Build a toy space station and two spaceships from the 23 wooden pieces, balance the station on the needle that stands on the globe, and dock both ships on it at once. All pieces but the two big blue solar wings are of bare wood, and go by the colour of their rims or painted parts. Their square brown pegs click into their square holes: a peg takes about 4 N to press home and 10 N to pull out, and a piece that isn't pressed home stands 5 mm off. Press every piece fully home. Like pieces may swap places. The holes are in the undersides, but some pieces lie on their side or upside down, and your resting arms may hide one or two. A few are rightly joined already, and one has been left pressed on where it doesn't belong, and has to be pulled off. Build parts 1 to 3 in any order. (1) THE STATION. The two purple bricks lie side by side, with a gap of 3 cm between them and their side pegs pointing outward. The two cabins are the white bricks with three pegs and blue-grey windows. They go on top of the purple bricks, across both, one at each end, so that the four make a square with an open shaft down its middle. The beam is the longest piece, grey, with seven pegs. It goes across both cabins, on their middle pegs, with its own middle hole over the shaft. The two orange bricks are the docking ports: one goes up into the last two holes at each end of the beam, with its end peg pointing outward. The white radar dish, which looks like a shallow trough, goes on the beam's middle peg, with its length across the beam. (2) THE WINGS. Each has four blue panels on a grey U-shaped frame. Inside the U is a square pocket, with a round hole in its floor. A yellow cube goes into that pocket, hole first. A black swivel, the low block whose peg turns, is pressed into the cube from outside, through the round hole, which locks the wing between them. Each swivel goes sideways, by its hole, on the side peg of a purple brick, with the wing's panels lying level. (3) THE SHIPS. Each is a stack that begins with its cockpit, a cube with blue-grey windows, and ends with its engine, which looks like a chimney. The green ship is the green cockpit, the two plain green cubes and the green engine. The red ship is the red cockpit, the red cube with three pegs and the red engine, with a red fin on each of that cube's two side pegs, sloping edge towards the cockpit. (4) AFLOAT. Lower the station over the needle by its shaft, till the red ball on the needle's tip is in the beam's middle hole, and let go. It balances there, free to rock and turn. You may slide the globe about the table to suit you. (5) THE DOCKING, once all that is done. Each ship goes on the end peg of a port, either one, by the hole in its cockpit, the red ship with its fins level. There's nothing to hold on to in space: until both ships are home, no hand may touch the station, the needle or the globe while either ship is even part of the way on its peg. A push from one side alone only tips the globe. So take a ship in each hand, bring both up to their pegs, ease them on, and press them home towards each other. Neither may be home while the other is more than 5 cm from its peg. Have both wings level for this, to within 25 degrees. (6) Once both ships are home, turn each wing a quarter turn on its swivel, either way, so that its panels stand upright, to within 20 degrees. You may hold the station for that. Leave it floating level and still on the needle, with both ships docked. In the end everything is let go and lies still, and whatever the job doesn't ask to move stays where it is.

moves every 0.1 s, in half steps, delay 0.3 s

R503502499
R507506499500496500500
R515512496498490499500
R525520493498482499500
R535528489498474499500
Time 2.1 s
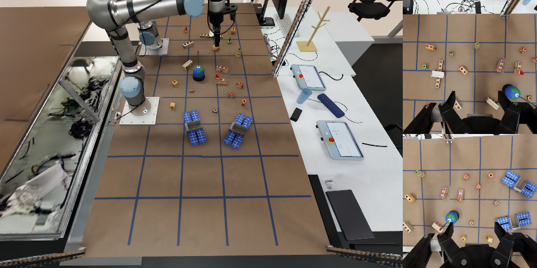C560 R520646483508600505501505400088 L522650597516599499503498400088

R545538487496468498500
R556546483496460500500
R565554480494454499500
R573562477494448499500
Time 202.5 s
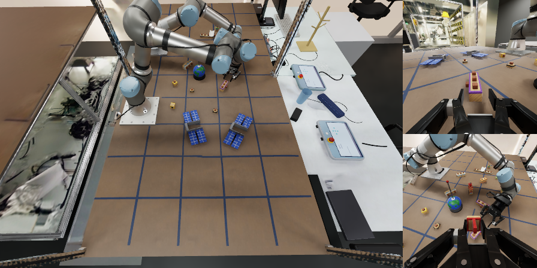C560 R537678484480569569596501527031 L549737506451527417414501551050

L504492502
L502494501
hold
hold
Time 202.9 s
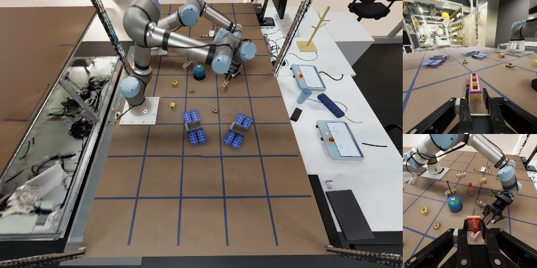C560 R537678484480569569596501527031 L550736507451526417414501551031

hold
hold
L497500501502502501500
L491492507506502501500
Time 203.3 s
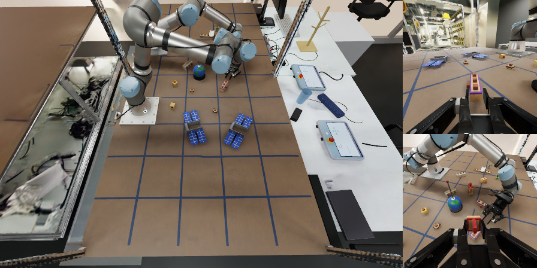C560 R537678484480569569596501527031 L550735507452526416413502550031

L483480514514504504500
L471466527522506505500
L459452539532506507500
L449440552541506507500
L439430565551504507500
L433424580560502507500
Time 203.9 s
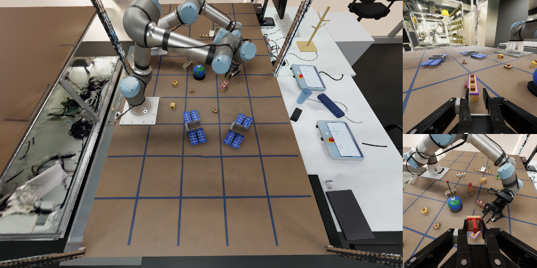C560 R537678484480569569596501527031 L548733509451529418414498551031

L424420594569498506500
L421418607575492504500
L418418619580484502500
L417418630586476498500
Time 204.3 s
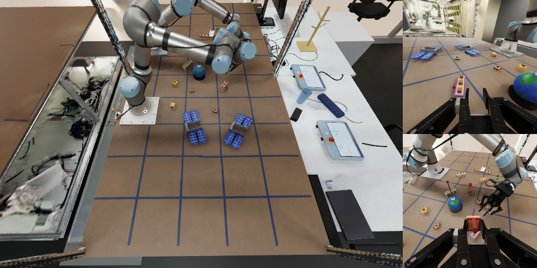C560 R537678484480569569596501527031 L541725516448543427416486552031

L418420639587468494500
L419422646590460489500
L422424649588452484500
L425426653585446480500
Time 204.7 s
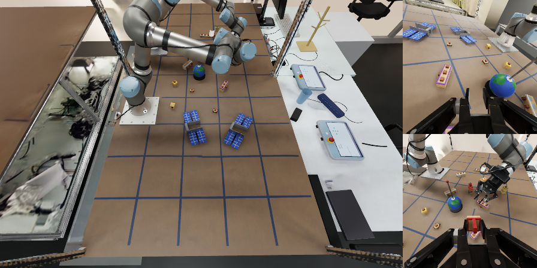C560 R537678484480569569596501527031 L531715530450564442414469540031

L427428652580440476500
L433432650576438472500
L437434645568436469500
L441440636562436468500
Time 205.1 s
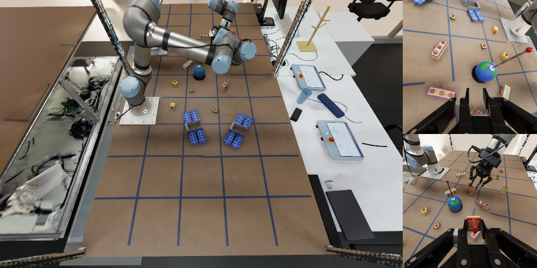C560 R537678484480569569596501527031 L521705547463585462407465511031

L446444625553438469500
L451450612544444469500
L458456595536450472500
L466466577527460477500
